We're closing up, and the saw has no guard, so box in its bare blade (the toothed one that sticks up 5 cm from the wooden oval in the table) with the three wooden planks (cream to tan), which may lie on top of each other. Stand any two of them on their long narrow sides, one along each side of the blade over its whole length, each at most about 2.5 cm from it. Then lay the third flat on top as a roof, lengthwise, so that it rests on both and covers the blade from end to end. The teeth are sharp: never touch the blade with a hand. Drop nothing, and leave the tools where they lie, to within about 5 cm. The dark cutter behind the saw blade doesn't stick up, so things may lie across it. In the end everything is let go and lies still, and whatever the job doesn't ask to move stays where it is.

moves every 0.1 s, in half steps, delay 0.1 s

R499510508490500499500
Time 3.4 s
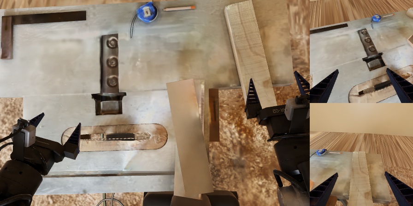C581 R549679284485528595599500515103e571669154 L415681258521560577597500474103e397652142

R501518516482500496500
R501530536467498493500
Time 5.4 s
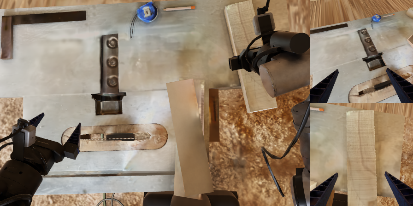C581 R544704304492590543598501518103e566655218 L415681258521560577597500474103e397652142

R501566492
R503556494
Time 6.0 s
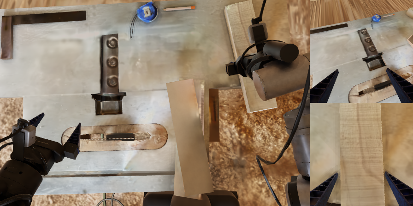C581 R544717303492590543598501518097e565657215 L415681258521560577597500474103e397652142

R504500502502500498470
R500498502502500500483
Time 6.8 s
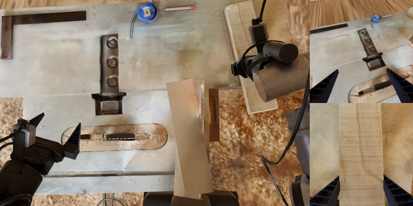C581 R544714302492590542598499519077e567656215 L415681258521560577597500474103e397652142

R448422479511464487490
R431434466516450479490
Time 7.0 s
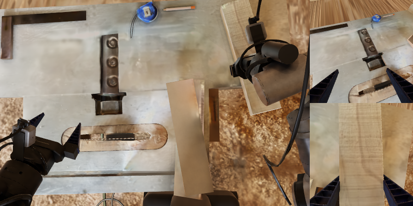C581 R541707301492590543596496527077e568656215 L415681258521560577597500474103e397652142

R418448454516442477490
R422450453516440475490
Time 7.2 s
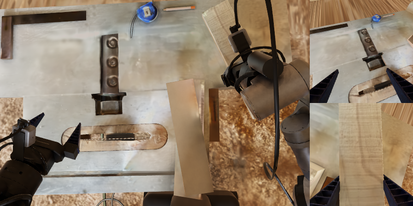C581 R533701296490588546588487545077e569656215 L415681258521560577597500474103e397652142

R420452453518442478490e519486508
R418454452520442478490e519480512
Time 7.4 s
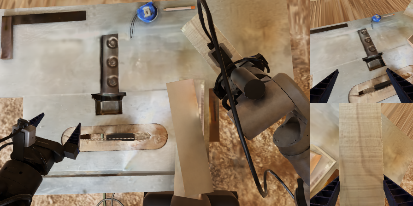C581 R525696291487587548575477562077e570656214 L415681258521560577597500474103e397652142

R416458454524440482490
R414462454525440486490
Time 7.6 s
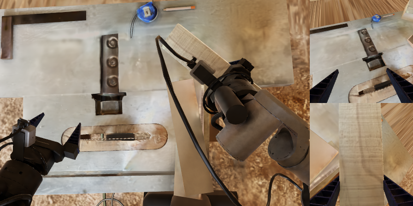C581 R516692286483584551558467574077e572655215 L415681258521560577597500474103e397652142

R416468454527440490490 L506490499494506499462
R416470452529440491490 L512482495486512497462
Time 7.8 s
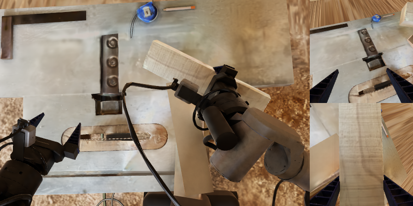C581 R508689281475580554539457581077e574654215 L416681258522561576596499473097e396652143

R416472452529442493490 L520458496474526494475
R414472452529442495490 L531442493463536493494
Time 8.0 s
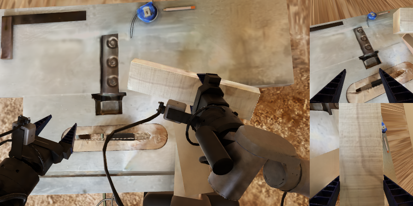C581 R499686276466576556519448583077e575654214 L418679256529566570594494467069e390648148

R414476452528442501490 L536434497460540494500
R414482452528442505490 L544438498459542492500
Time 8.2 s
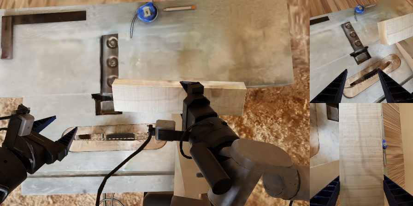C581 R490684271455571554501439579077e577654213 L422673255540574554588485455066e381640160

R414488450528442507490 L564458504457542490500
R414490450527442511490 L581476509455542490500
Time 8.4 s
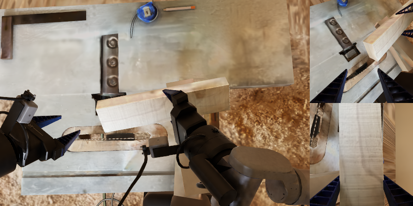C581 R480683266442564550485431571077e580653213 L428667254550579534579474445066e375631175

R418490452525444510490 L591492510457542490500
R424494457525448508490 L595494515459540492500
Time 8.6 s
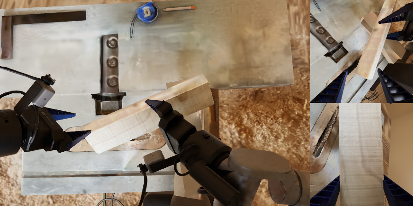C581 R471682260430557542474424560077e582652212 L437666255557581512569461439066e376625191

R442492471519462508490 L575494511468530493500
R465494483512476505490e503468530 L549494509482518494500e540486570
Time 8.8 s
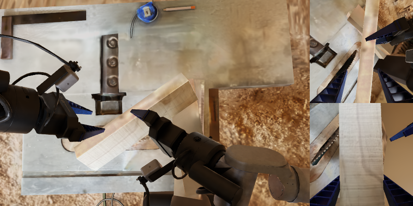C581 R464681256421552533467419548077e582650214 L446665255560580493559450436066e382625205

R484494497506490503490e504474522 L522498504492508497500e514482527
R494494501 L504500502
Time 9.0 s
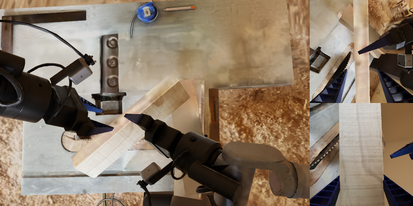C581 R461681254418550529465417543077e583647216 L451665256561578485554446436066e386624211

R498496502
R498494502
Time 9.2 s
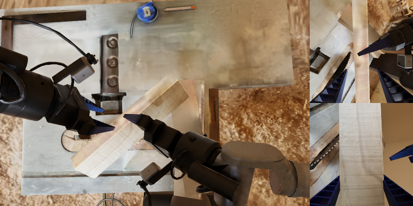C581 R461681254418550529464417543077e583647217 L451665256561578485554445436066e386623212

R498494502
R498494502
R498494502
R498496502
R498496502
hold
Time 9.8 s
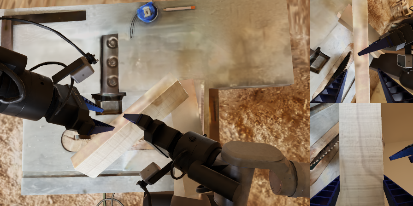C581 R461681255418550529465417543077e583647217 L451665256560578485554446436066e386623212

hold
hold
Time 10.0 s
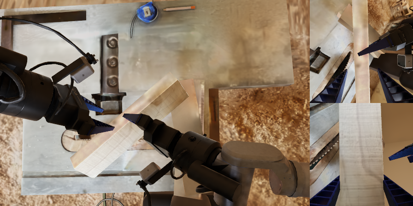C581 R461681255418549529465417543077e582647217 L451665256560578485554446436066e386623212

hold
L508514499500500500494
L518526496500500500494
L533544489498500500492
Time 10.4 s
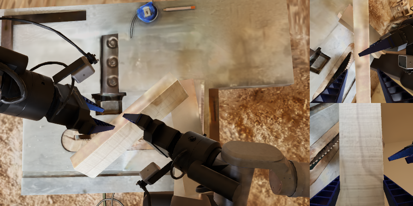C581 R461681255418550529465417543077e582647217 L452667256560578485554446436061e386624212

Re503484510 L541556486498500500495e506518499
Re503482512 L533542487e502510498
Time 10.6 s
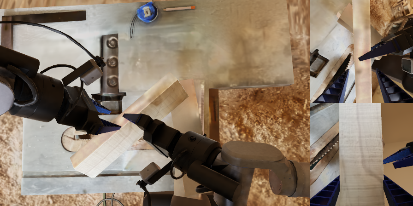C581 R460680255418549529465417543077e582646217 L455671256560578485554446436058e387626212

R502504498 L517526491
L506510499498498500465
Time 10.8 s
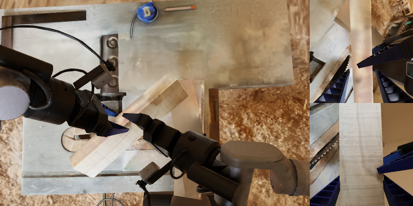C581 R460680255418549529465417542077e583645218 L458674255560578485554446436056e387627212

L504506496498500500465
L502502498500500500478
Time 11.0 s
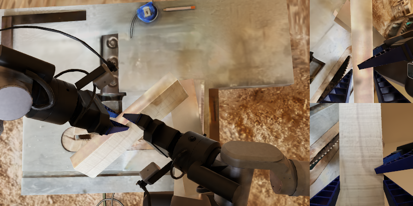C581 R461681255418549529465417542077e583645218 L459675254560578485554445436041e387627212

L502504498500500500483
L502502498500500500483
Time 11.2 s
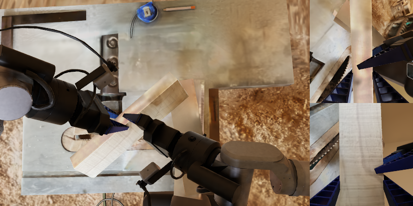C581 R461681255418549529465417542077e583645218 L459675254560578484554445436039e387627212

L502502498500500500483
L502502500
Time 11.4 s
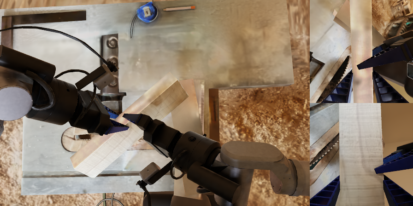C581 R461681255418550529465417542077e583645218 L459675254560578484554445436039e387627212

hold
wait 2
R500498500500498500527
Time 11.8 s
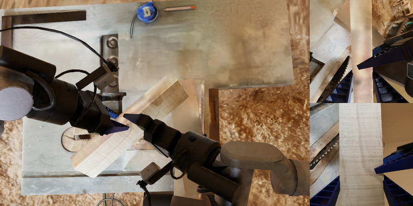C581 R461681255418550529465417543077e583644219 L459675254560578485554445436039e387627212

R500498500500498500527
R502502500502500500519
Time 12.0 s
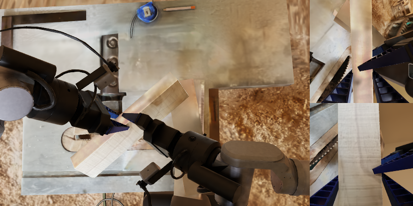C581 R460680255418549529465416542091e583644219 L459676254560578484555446436039e387627212

R504508500 L500496500
R502506498
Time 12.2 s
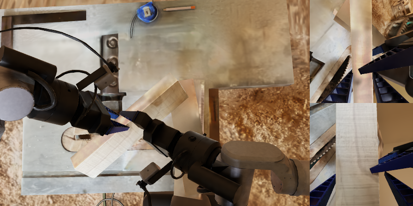C581 R460680255418548529465416542102e583644219 L459676254560578484555445436039e387627212

R502504500
hold
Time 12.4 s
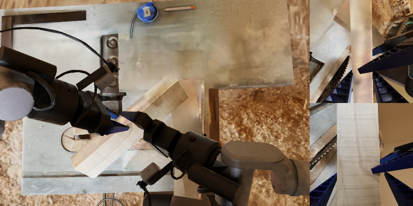C581 R460680254418549529465416542102e583644218 L459676254560578484554445436039e387627212

R516494495
R531484491
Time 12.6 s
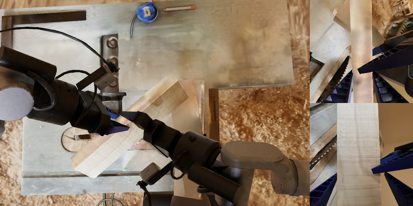C581 R461680254418549529465416542102e584644218 L459675254560578484554445436039e387627212

R562462478498500500500
R587446468496502500500
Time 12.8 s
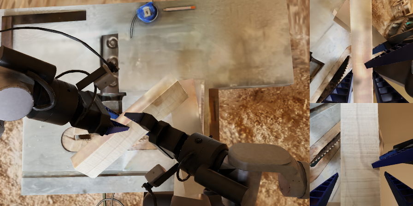C581 R466678253418549529464416542102e588641217 L459675254560578484554445436039e387627212

R579452471484508497500
R560464475470512493500
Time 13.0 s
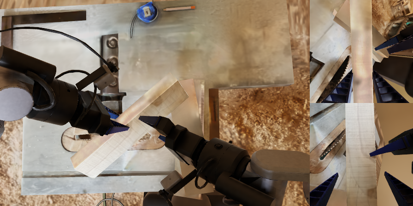C581 R475673250419551529464419546102e596634214 L459675254560578484554445436039e387627212

R543476492459516490500
R530488499449520487500
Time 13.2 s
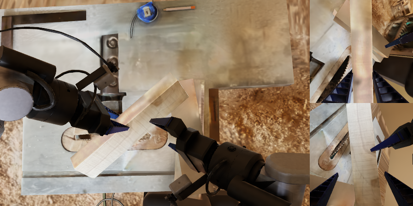C581 R481671247422558525465427559102e599627215 L459675254560578484554445436039e387627212

R526492506447524485500
R527492509447524485500
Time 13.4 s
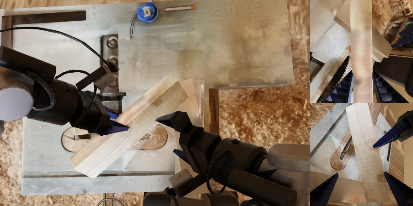C581 R484670246427566518467443575102e599621218 L459675254560578484554445436039e387627212

R525494508451526486500 Le496488502
R523498508453530488500 Le496488502
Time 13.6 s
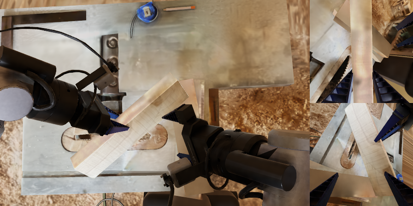C581 R488670247434574508473466590102e596616222 L459675254561578484554445437039e387627212

R518508506465540491500 L492504495504506504490
R515518507475552492500 L487508489510512505490
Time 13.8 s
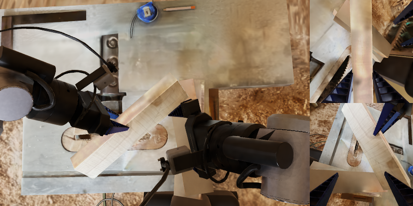C581 R489670247436577506482478596102e595615224 L458676254560578484554446436039e387626212

R511526495481554492500 L470518477519524510490
R509528493485556493500 L457528466525532516490
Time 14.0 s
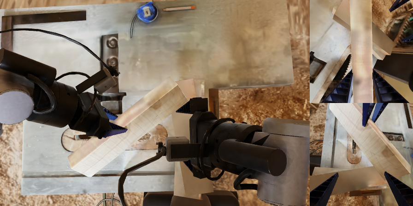C581 R491673248442580514508488599102e593615225 L455677252556582485550453427039e385625210

R509528493485556493500e468532517 L452530457529538517490
R509530493485558493500e460538520 L450530455531540515490
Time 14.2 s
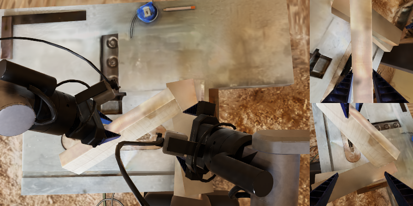C581 R492675248447582520524492597102e591617226 L452680249550586486544462419039e383624207

R507530495485558493500 L446532453531538513490
R509530493485556491500 L446532451531540511490
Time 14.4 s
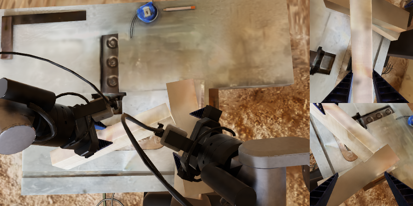C581 R493679248454585526545497589102e586621228 L446683245544589490533474409039e379621202

R508528497487558491500 L448534453531538509490
R510528497487558493500 L452536453530534507490
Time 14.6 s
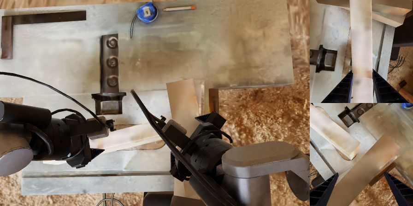C581 R495682247464588530564500577102e581623231 L440686241539592496519487403039e375617194

R510530497485558493500 L467530465518524506490
R510530499485560491500 L482524474508512503490e492488473
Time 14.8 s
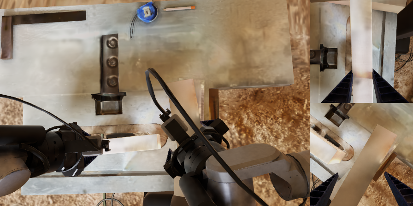C581 R496685246473591532579502561102e575626233 L436689237537593501508498400039e372612187

R510528499487558491500 L495512491504506500490
R510528499487556493500e457494514 L497506494
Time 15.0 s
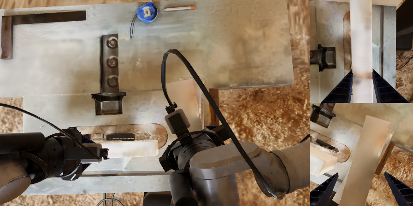C581 R497688246486594532593501537102e568628235 L434691235536593502504500400039e372611185

R508520501490540495500e475478514
R504512504494524495500
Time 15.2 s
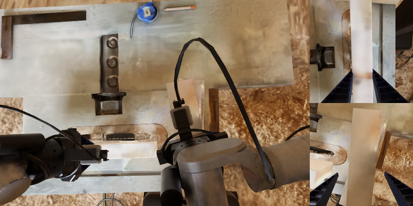C581 R498690246491595530597501524102e565628235 L434691235536593502504501400039e372611185

R500506500496512498500
Re498492504
